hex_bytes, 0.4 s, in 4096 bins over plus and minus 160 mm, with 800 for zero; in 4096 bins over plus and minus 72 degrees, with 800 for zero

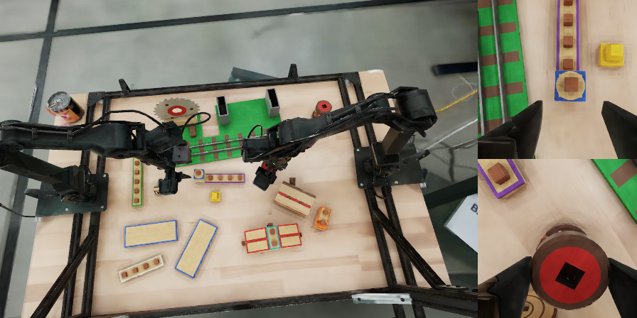R 82 819 288, -12 99 7, 50 0 87, 52. L -165 784 271, 49 87 0, -1 0 -100, 44. Camera 890, -2 93 36, 100 2 0

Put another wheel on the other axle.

8277EA7CD8108168032CB6917DC81E7AF7125C6551
